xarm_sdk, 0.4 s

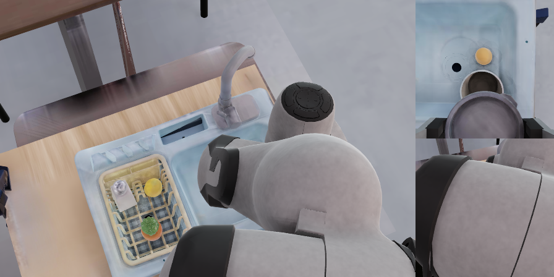R 324 -213 139, -1 1 -100, 1 -100 -1, 64. Camera 18 50 1107, 40 -16 -90, -38 -93 0
arm.set_servo_cartesian([323.6, -213.2, 138.8, -179.6, 0.3, 0.8])
arm.set_gripper_position(697)

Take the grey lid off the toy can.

arm.set_servo_cartesian([323.7, -216.3, 138.5, -180.1, 0.1, 0.3])
arm.set_gripper_position(644)
